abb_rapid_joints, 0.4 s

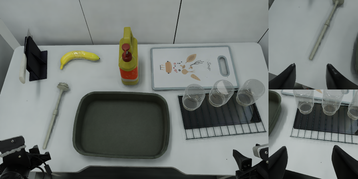R joints 12 21 -36 3 64 -4, 131 -270 245, 69 19 -70, 26 -97 -1, 57. L joints 14 23 -27 7 59 -5, 130 359 193, 58 26 -77, 31 -95 -9, 40. Camera -5 0 869, 46 6 -89, 3 -100 -5
T_ROB_R: MoveAbsJ [12.2,20.8,-35.9,2.9,64.5,-4.0], vmax, fine, tool0;
T_ROB_R: g_MoveTo 56.6;
T_ROB_L: MoveAbsJ [13.8,22.5,-26.6,7.2,59.2,-4.5], vmax, fine, tool0;
T_ROB_L: g_MoveTo 39.6;

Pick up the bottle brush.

T_ROB_R: MoveAbsJ [24.2,45.2,-47.8,1.9,62.3,-2.9], vmax, fine, tool0;
T_ROB_R: g_MoveTo 56.4;
T_ROB_L: MoveAbsJ [38.3,51.5,-26.3,-19.0,47.7,38.7], vmax, fine, tool0;
T_ROB_L: g_MoveTo 38.0;
